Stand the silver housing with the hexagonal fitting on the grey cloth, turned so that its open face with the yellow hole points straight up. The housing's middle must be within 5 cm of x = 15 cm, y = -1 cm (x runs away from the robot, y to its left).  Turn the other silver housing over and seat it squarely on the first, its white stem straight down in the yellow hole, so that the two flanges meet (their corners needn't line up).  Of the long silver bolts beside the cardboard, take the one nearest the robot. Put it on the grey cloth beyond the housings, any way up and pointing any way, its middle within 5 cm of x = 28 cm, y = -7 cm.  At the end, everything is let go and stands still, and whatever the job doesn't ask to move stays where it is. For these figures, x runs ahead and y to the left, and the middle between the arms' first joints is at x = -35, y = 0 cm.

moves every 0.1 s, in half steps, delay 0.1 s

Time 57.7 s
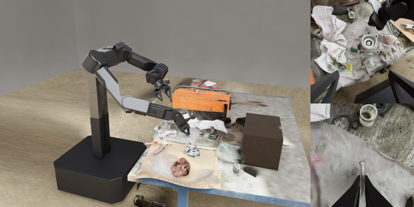C520 R556711663551585514525501403007e457649648 L519665712546577455431500428084e513627802

R508506504
R504510505
R504510505
R506508504
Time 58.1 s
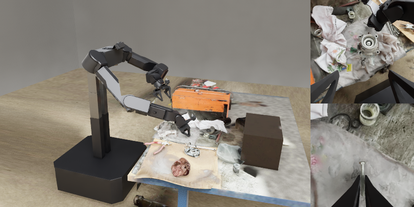C520 R556714664551585514525501403007e459648650 L519665712546577455431500428084e513627802

R508502504
R503502503
hold
hold
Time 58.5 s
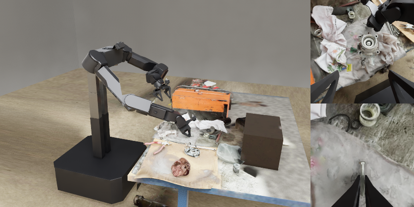C520 R558715664551585514525501403007e460647651 L519665712546577455431500428084e513627802

hold
hold
hold
hold
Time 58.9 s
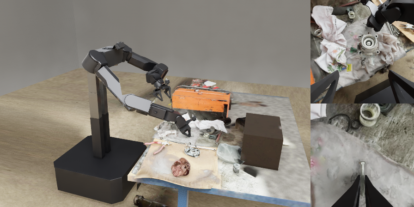C520 R558715664551585514525500403007e460647651 L519665712546577455431500428084e513627802

hold
R501498502499498498515
R501498502499498498515
R503496501499500498513
R502496499
R503496501
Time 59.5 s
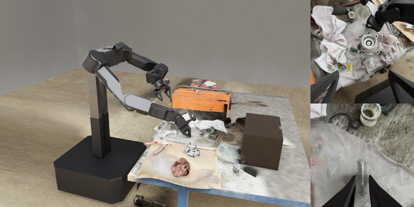C520 R558715664551585513526499403021e460647651 L519665712546577455431500428084e513627802

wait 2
R489452493
R478408485
R462392458506500492500
R450400429503502490500
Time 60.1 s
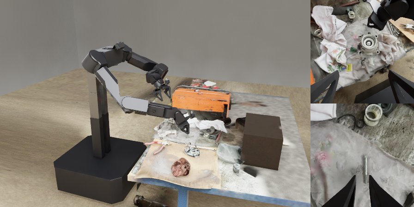C520 R553707664548587513527500404021e454650646 L519665712546577455431500428084e513627802

R434418419502502493500
R427428426
R456452454
R489472481500500494500
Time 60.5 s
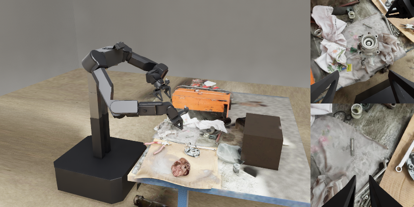C520 R541693650549586513525500403021e441652634 L519665712546577455431500428084e513627802

R507484508
R514484514501498496500
R513484512
R508488506
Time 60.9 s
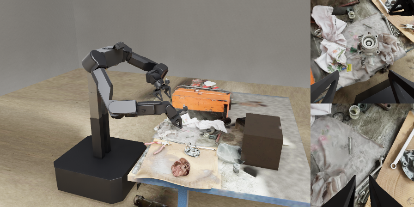C520 R541692650550585513526500403021e439652632 L519665712546577455431500428084e513627802

R506488498
R506490498
R506490498
R504490499
R504488499
R504490499
R504490499
R504490499
R504490499
R504490499
R504490499
R503490497
R504492499
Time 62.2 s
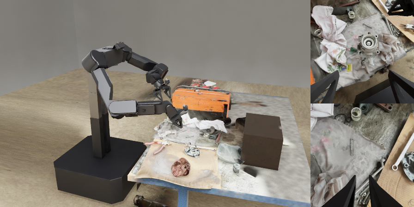C520 R541691650551585514526500404021e439652633 L519665712546577455431500428084e513627802

R501496497
hold
hold
hold
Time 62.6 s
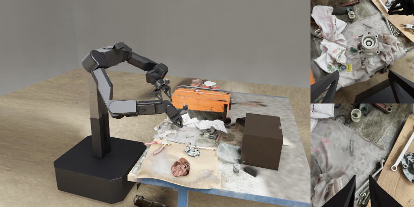C520 R542691650551585514526500404021e439652633 L519665712546577455431500428084e513627802

hold
hold
hold
hold
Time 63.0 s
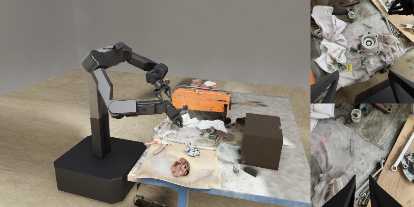C520 R542691650551585514526500404021e439652633 L519665712546577455431500428084e513627802

done
